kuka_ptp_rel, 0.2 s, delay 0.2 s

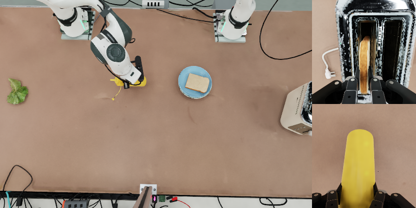R joints 24 23 18 -113 -5 127 -57, 420 -134 111, -15 -3 -99, 97 19 -15, 52. L joints 15 24 20 -100 -9 122 63, 558 871 209, 1 1 -100, -43 -90 -1, 16. Camera 868 33 1051, -32 0 -95, -1 100 0

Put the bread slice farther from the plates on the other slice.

R: PTP_REL {A1 -3.38, A2 3.09, A3 4.17, A4 0.35, A5 5.73, A6 4.43, A7 -8.70}
R: GRIP(11.4)
L: PTP_REL {A1 -0.08, A2 -1.22, A3 0.30, A4 2.68, A5 0.60, A6 -3.85, A7 -0.40}
